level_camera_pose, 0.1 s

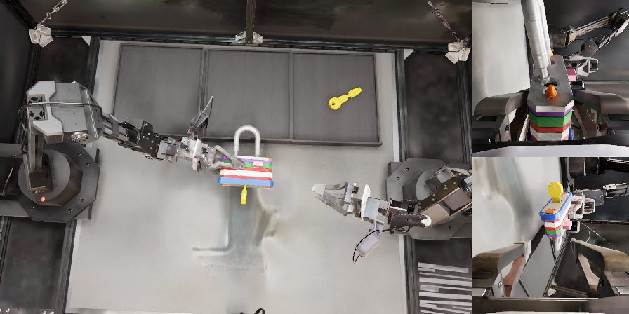R 188 912 137, -90 36 25, -32 -93 17, 48. L 11 955 203, 98 1 -22, 1 -100 1, 38. Camera 1061, 0 97 23, 100 0 0
R547728284410536525468407517048 L503739301598501478501400501038

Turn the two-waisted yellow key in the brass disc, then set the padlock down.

R547729284411537525466407515048 L503739301598501478501400501000
